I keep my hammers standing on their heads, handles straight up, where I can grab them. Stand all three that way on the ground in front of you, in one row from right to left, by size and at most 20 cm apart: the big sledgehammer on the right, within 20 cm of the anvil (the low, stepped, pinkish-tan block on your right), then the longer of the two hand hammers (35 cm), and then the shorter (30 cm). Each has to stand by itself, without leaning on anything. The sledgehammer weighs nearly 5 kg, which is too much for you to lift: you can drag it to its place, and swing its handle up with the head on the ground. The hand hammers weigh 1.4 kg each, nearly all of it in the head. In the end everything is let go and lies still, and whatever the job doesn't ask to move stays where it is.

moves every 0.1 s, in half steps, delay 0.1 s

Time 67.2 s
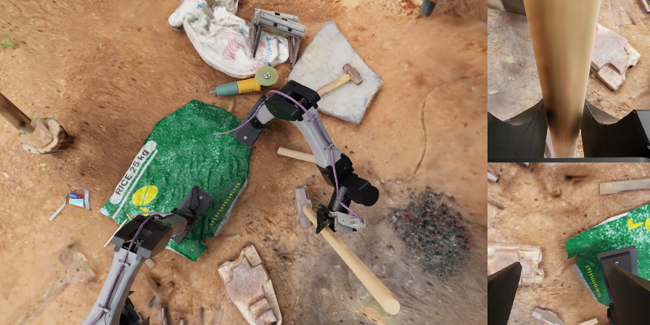C580 R423717177485598487441501581087 L570716228470527409405489528029

L531508471508454507490
L535508483506446508490
L536508495506444508490
L538508504507442510490
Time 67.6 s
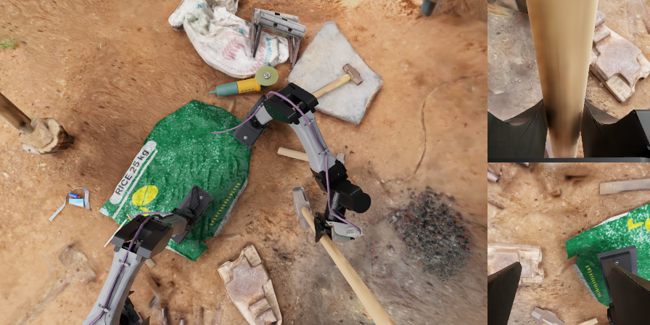C580 R423717177485598487441501581087 L569716223485529405401491513028

L544508509506438511490
L550508513504436512490
L552508516502436513490
L553508517502436513490
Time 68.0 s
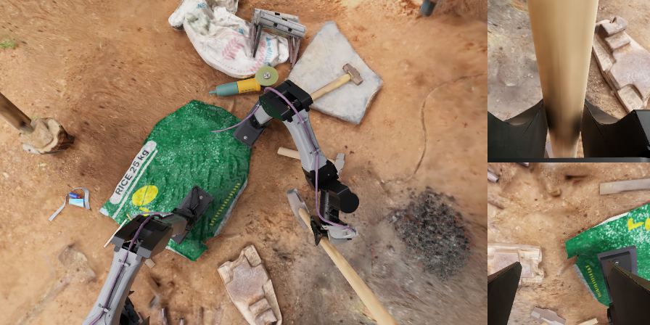C580 R423717177485598487441501581087 L570716222501530404400492496029

L556508521501436514490
L558506524501434514490
L560506530499432516490
L563506533496432515490
